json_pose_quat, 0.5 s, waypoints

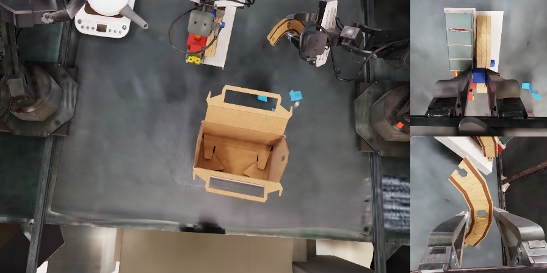R 205 -175 112, 44 74 -52, 74 3 67, 34. L 197 22 158, 1 -2 -100, -14 -99 2, 17. Camera -259 20 928, 20 0 -98, 6 -100 1
{"right": {"position": [0.205, -0.175, 0.112], "rotation": [0.033, -0.494, -0.717, -0.491], "gripper": 0.034}, "left": {"position": [0.197, 0.022, 0.158], "rotation": [0.011, 0.997, -0.072, 0.005], "gripper": 0.017}}

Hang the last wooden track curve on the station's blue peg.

{"right": {"position": [0.189, -0.122, 0.122], "rotation": [-0.014, -0.215, -0.759, -0.614], "gripper": 0.000}, "left": {"rotation": [0.011, 0.997, -0.071, 0.005], "gripper": 0.000}}
